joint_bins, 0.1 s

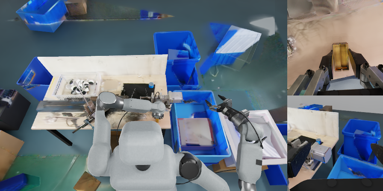R joints -115 36 108 113 68 -35 -42, 417 -446 388, 88 39 -26, 40 -92 -2, 100. L joints -33 -86 81 -91 -166 8 -66, 439 -108 42, 19 -2 -98, -16 -99 -1, 27. Camera -157 -23 1263, 56 2 -83, 0 -100 -3

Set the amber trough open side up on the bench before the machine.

128 128 128 128 128 128 128 255 137 123 120 136 130 119 117 50
